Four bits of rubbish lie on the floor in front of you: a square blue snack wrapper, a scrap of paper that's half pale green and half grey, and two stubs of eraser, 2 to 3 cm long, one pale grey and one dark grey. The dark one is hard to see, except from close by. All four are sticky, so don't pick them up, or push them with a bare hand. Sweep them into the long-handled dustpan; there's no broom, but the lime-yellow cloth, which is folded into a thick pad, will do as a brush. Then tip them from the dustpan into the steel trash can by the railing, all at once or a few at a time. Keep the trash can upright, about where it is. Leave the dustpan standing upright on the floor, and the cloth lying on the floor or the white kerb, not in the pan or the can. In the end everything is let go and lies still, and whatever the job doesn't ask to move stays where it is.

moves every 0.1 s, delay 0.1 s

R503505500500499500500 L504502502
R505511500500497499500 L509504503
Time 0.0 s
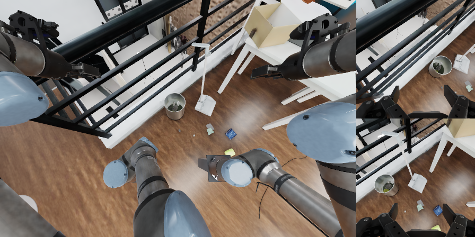C571 R586587327500588548600500499088 L415587330501588548600499500088

R508516501499496499500 L513506505501500500500
R509519501499495499500 L516508506
R510521501499494499500 L517508507502501499500
R511522501499494498500 L518508507
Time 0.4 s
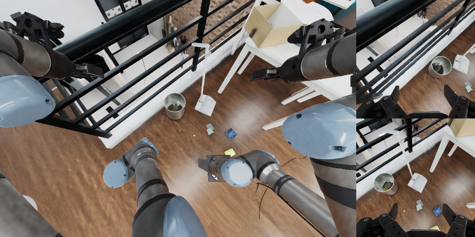C571 R587590327499588548600500502088 L417589331501588548600499500088

R511523501499494498500 L518509507
R511522501499494498500 L518508507
R510522501499494498500 L518508507502501499500
R510522501499494499500 L518508507
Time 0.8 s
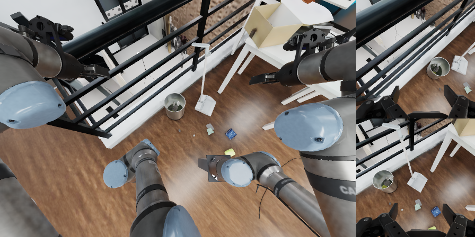C571 R590596328498588547600498508088 L422591333502587549600498499088

R510522501499494499500 L518509507
R511523501499494499500 L518509507
R511523501499494499500 L518509507502500499500
R511523501499494498500 L518509507
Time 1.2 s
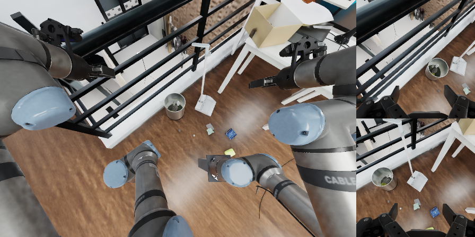C571 R592602328497589546599497513088 L426593334503586550600498498088

R511523501499494498500 L518509507
R510522501499494498500 L517509507502501499500
R510522500499494498500 L517509507
R510522500499494499500 L518509507
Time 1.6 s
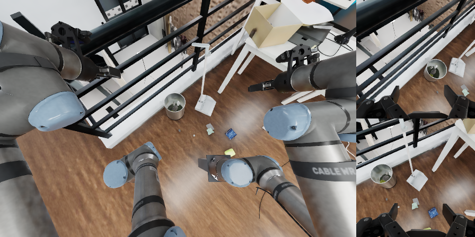C571 R595607328496589545598496518088 L431595336504586552600497498088

R510523500499494499500 L518509508
R511523500499494499500 L518509508502500500500
R511523500499494498500 L518509508
R511523500499494498500 L518509508502500499500
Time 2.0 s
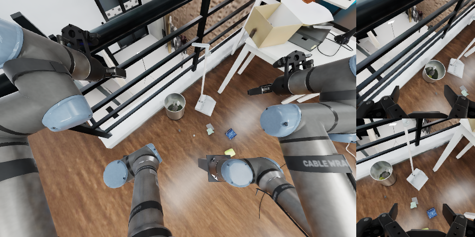C571 R597611328494589544597495522088 L434597337504585552600497497088

R511523500499494498500 L518509508
R510522500499495498500 L517509507
R510523499499495499500 L517509507501501499500
R510523499499495499500 L518509507
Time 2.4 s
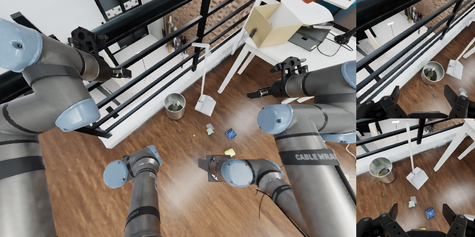C571 R600617328494590543596494527088 L438599339505584554600496497088

R510523499499494499500 L518509508502501499500
R510523499499494499500 L518509508
R510523499499494498500 L518509508
R510523499499494498500 L518509508502501499500
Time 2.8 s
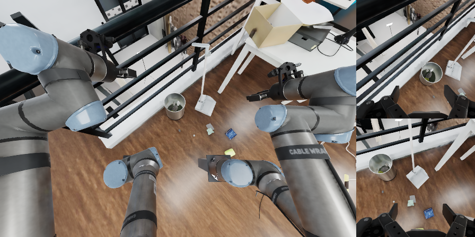C571 R602622327493590542595493532088 L443601341506584555600496497088

R510524499499494498500 L518510508
R510523499499494498500 L517509507
R509523499499494499500 L517509507
R509522498499494499500 L517509508502500500500
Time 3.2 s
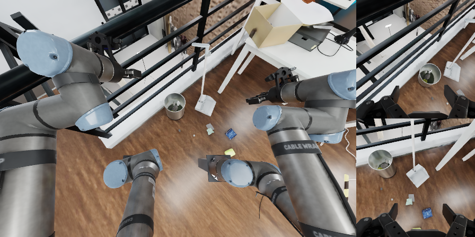C571 R604628327492591541593491537088 L447603343506583556600495496088

R509523498499494499500 L518509508
R510523498499494498500 L518509508502501499500
R510523498499494498500 L518509508
R510523498498494498500 L518510508
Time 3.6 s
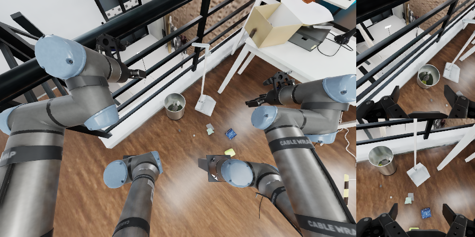C571 R607634327491591540590491542088 L452605345507582557600495495088

R510524498498494498500 L518510508502501499500
R509523498499495499500 L517509508
R509523498499494499500 L517509508
R509523498499494499500 L517509508
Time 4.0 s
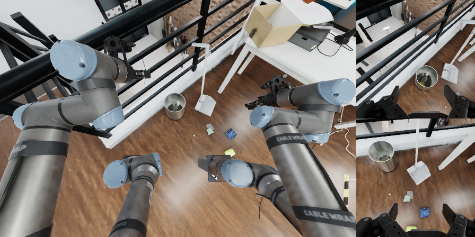C571 R608638326490592538588490546088 L455607346508581558600494495088

R509523497499494499500 L517509508501500499500
R509523497499494498500 L518509508
R509523497499494498500 L518510508502500499500
R510523497499494498500 L518510508
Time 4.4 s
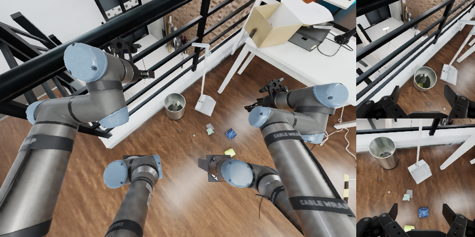C571 R611644325489592537586489551088 L460609349508580559600494494088

R510524497499494498500 L518510509
R509523497499494499500 L517509508502501500500
R509523497499494499500 L517509508
R509523497499494499500 L517509508
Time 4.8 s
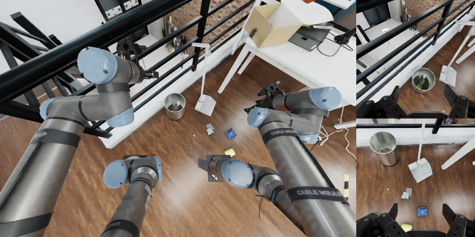C571 R613649325489593536583489554088 L463611350509580560600493494088

R509523497499494499500 L517509508502501499500
R509523497499494498500 L517509509
R509523496499494498500 L518509509
R509523496499494498500 L518510509
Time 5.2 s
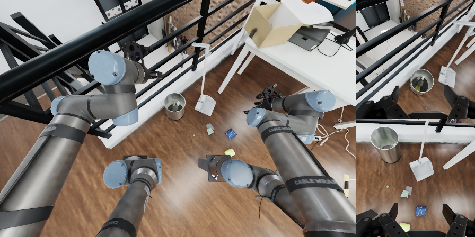C571 R615655324488593535580488559088 L467613352510579561600493493088

R509524496499494498500 L518510509501501499500
R508523496499495499500 L517509508
R508523496499495499500 L517509508502501499500
R508523496499495499500 L517509508
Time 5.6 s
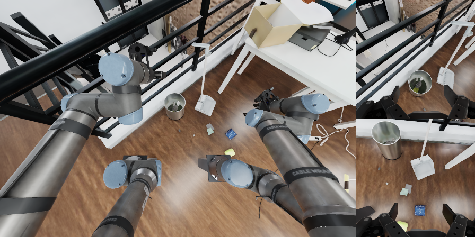C571 R617661323488594533577488563088 L472615355511578562599492492088

R508523496499494499500 L517509509
R508523496499494498500 L517510509
R508523495499494498500 L517510509502500499500
R508524495499494498500 L517509509
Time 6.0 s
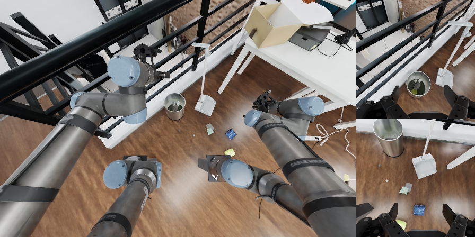C571 R619666322487594532573487567088 L476618357511577562599492492088

R509524495499494498500 L517509509
R508523495499494499500 L517509509
R508523495499494499500 L517509509502501499500
R508522495499494499500 L517509509
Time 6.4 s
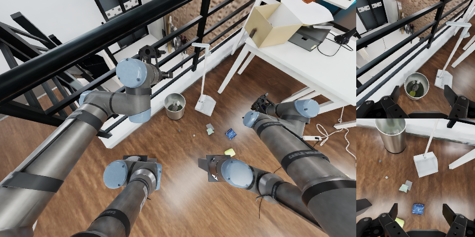C571 R621672321487594530570487570088 L480620359512576563599491492088

R508523495499494499500 L517508510
R508523495499494498500 L517509510
R508524494499494498500 L517509510502501500500
R508524494499494498500 L517508510
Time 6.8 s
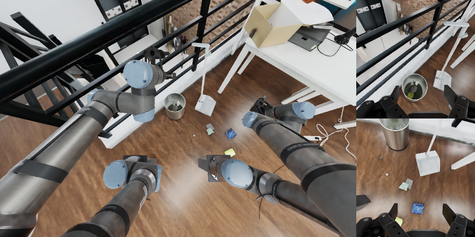C571 R623677320487595529566487574088 L484622361513576564599491491088

R508524494499494498500 L517508510
R508523494499495499500 L516508509502500499500
R507523494499495499500 L516508509
R507523494499494499500 L516508510
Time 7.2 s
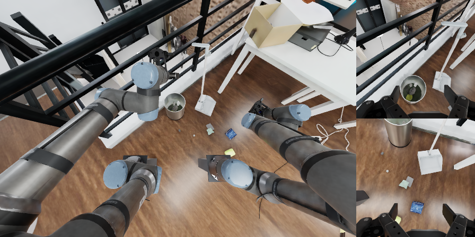C571 R624683318487595528562486577088 L488624363513575565599491490088

R507523494499494499500 L517508510502501499500
R507523494499494498500 L517509510
R507523494499494498500 L517509510
R507523493498494498500 L517509510502501499500
